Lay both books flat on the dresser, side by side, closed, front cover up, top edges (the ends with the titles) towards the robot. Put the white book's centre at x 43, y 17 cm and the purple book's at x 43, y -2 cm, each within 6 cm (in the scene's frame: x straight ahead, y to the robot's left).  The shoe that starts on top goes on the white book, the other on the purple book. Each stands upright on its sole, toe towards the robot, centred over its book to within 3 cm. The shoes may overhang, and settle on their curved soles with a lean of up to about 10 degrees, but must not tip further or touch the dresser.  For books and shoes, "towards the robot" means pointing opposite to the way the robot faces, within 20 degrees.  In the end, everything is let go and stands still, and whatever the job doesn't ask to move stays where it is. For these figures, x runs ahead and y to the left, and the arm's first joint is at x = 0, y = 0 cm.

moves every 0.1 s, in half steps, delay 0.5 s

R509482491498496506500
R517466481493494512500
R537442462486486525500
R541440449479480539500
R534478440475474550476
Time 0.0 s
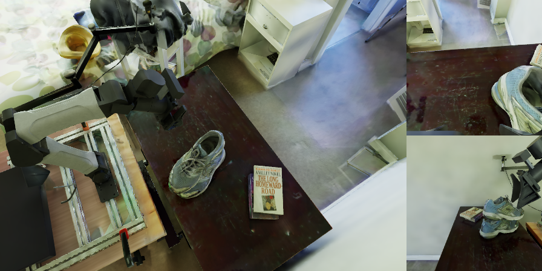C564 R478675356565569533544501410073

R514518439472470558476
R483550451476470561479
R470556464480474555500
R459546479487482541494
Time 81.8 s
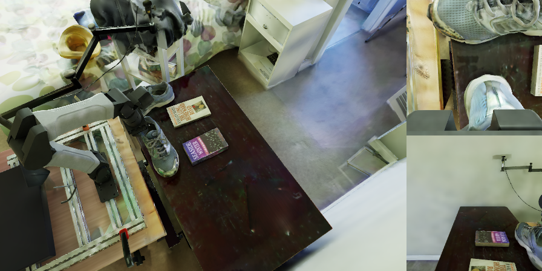C564 R441712355495596526590493544009

R506478506507500492491
R506480506506500494491
R506486506
R504492504
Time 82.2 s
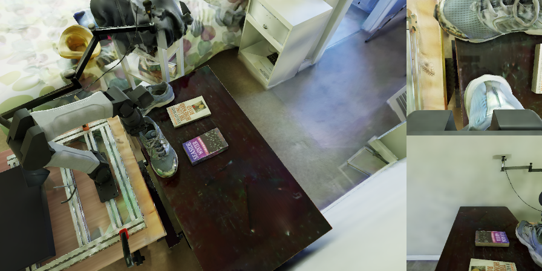C564 R440710354493597524590496544009

hold
hold
hold
R522496501500512500491
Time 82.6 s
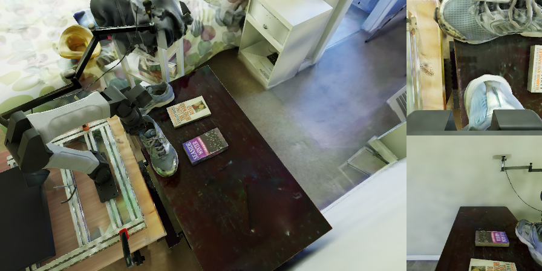C564 R440708354495596527589493544009

R544492503500526500491
R580488507502546500491
R604490509500562502491
R617492512500572502491
R621492514502576500491
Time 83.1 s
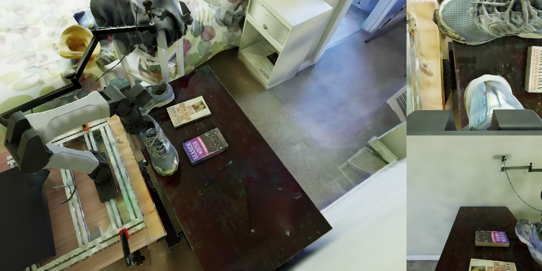C564 R441707355495596527589492544009

R619492514502578498491
R617496512500580500491
R615502514500580502491
R615506516498582502491
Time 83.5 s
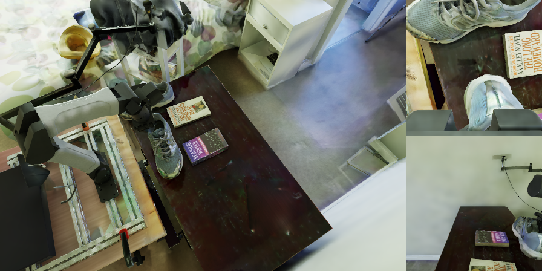C564 R452704355500596529597493523009

R611510517498582502491
R609514517498584502491
R605518517496586502491
R599522515496586504491
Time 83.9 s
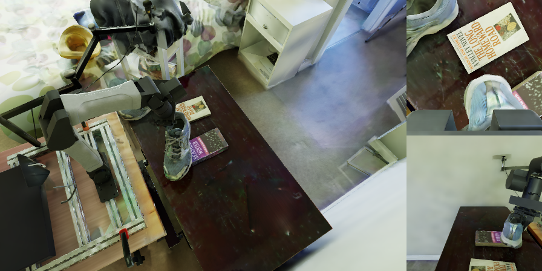C564 R471701358511595528599493486009

R595526512495586508491
R590528510495586510491
R566542502493574510491
R540556495491560511491
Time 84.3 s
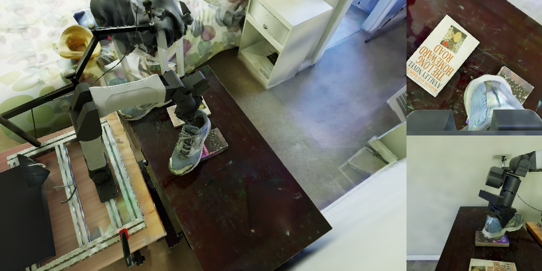C564 R490700363522595523587492451009

R505564486489540513491
R491564485491524513491
R489550485491514511491
R491540487493510508491
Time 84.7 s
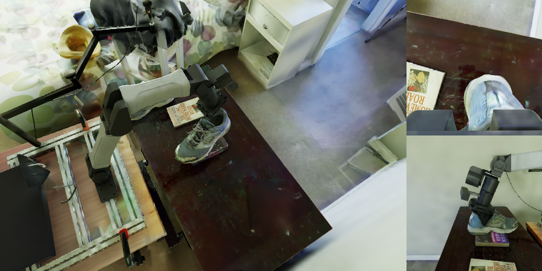C564 R509701369531594515562492422009

R495532490494508506491
R495532490494506506491
R495530490494506506491
R495530490494504506491
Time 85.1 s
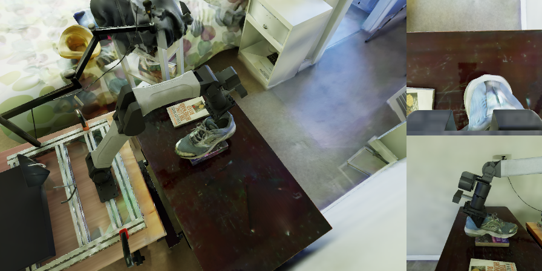C564 R512705369531595509547493412009

R495534490494504506491
R496534494496502504491
R500528496
R502518498
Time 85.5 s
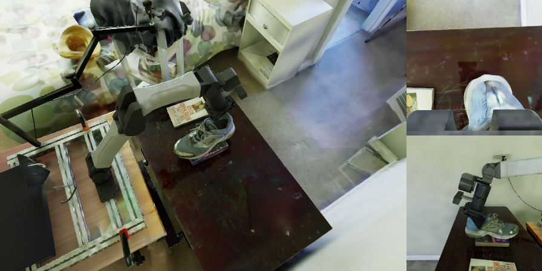C564 R512706369530595508546493411009

R504508500500502500525
R504506500500502500525
R502506500498500502523
R502506502
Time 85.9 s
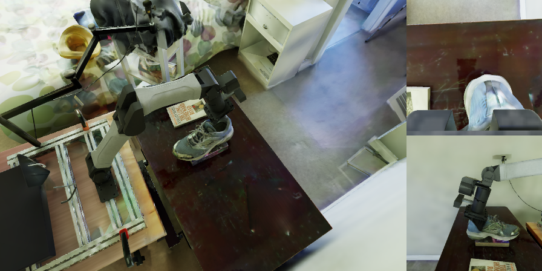C564 R511710368528596505545492411009

R502506502
R498508502
R496508500
R496506500
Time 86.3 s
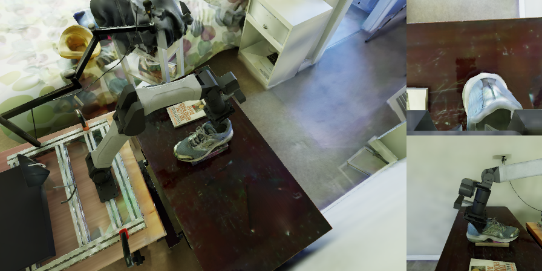C564 R511710367529596504544491411034

R496502500
hold
hold
hold
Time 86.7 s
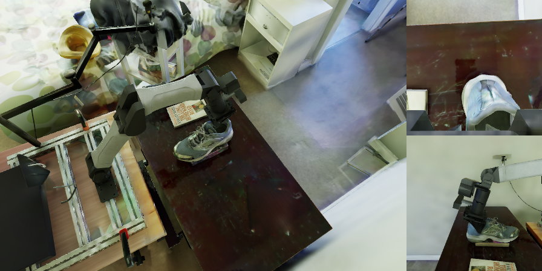C564 R512711368529596504544491411034

hold
hold
R496478500
R492456499
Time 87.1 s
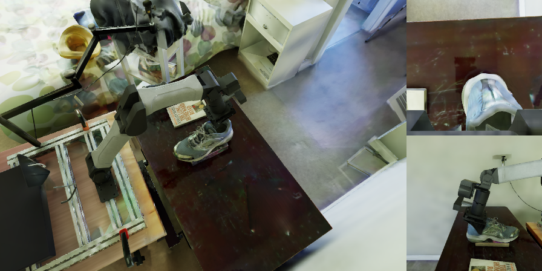C564 R511712367528596504544491411034

R484418497502500498500
R476390496
R449384511502502496500
R422390527504502496500
R382438552502506502500
R358462581502508502500
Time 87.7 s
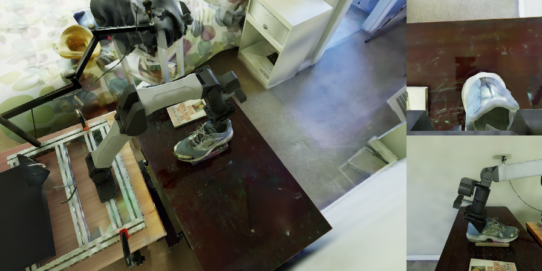C564 R511708367528596504544491411034

R349482596504512500500
R363490601506516496500
R377492598511520493500
R387490597511522489500
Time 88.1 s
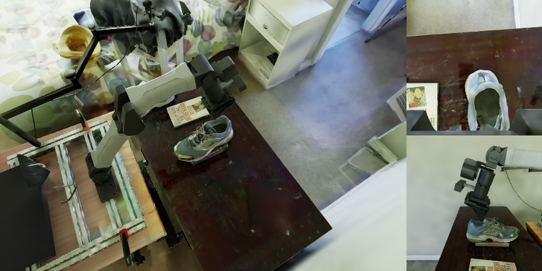C564 R508693369532595506543492410034

R387488595513524489505
R383486596513524489505
R390486589513524491505
R397488579511522491500
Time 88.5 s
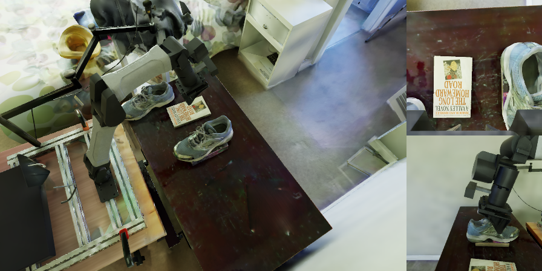C564 R483692384527596505543492410034

R416488561509522493500
R434490552506520494500
R456498535504516496500
R468508524500514496500
